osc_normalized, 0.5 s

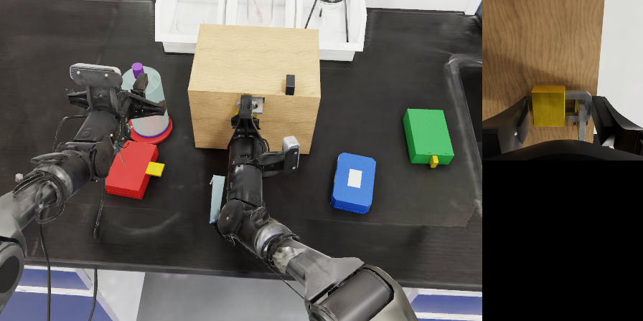R 582 13 144, 100 3 -1, 1 0 100, 59. L 614 229 188, 97 -8 -21, 8 100 0, 36. Camera 17 -17 816, 56 4 -82, 7 -100 0

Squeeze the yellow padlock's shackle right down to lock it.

[0.000, -0.001, 0.005, 0.000, 0.000, 0.000, -0.76, -0.391, 0.216, 0.118, 0.013, 0.062, 0.048, 0.19]
